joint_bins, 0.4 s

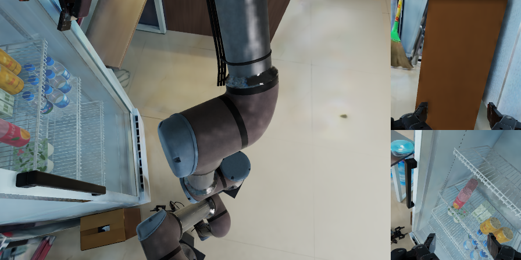R joints 56 -84 33 -31 -49 48, 471 -155 1338, 28 60 -75, 94 -2 34, 79. L joints -31 55 51 63 68 -184, 268 198 143, 79 58 -19, 61 -78 16, 88. Camera 50 -8 1630, 18 -30 -94, -86 -51 0

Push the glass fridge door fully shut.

128 128 129 127 128 128 255 128 128 128 128 128 128 255
